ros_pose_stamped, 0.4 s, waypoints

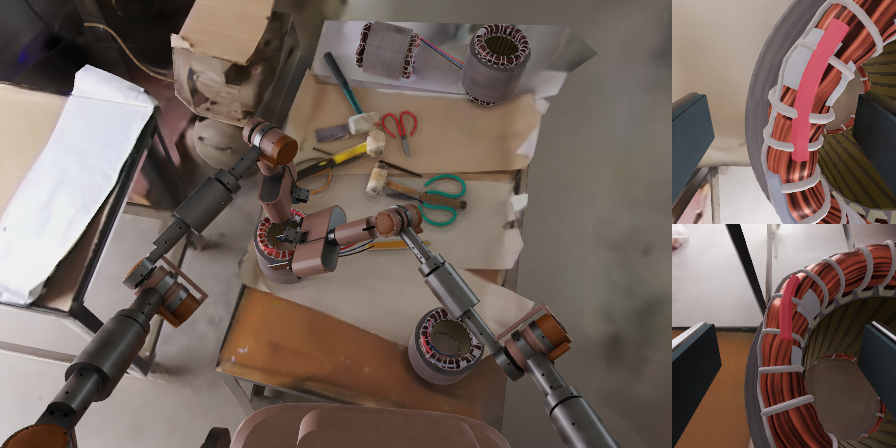R 503 184 154, 4 74 -67, 99 -12 -8, 64. L 608 170 142, -5 -19 -98, -100 5 5, 63. Camera -12 50 1329, 45 1 -89, 7 -100 2
right_pose: {position: {x: 0.5032, y: 0.1842, z: 0.1542}, orientation: {x: -0.696, y: -0.592, z: -0.279, w: 0.296}}
right_gripper: {position: 0.0638}
left_pose: {position: {x: 0.6080, y: 0.1696, z: 0.1420}, orientation: {x: 0.689, y: -0.718, z: 0.051, w: 0.087}}
left_gripper: {position: 0.0629}

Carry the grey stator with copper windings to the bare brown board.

right_pose: {position: {x: 0.5031, y: 0.1862, z: 0.1462}, orientation: {x: -0.697, y: -0.591, z: -0.277, w: 0.297}}
right_gripper: {position: 0.0624}
left_pose: {position: {x: 0.6100, y: 0.1697, z: 0.1380}, orientation: {x: 0.689, y: -0.718, z: 0.050, w: 0.086}}
left_gripper: {position: 0.0626}
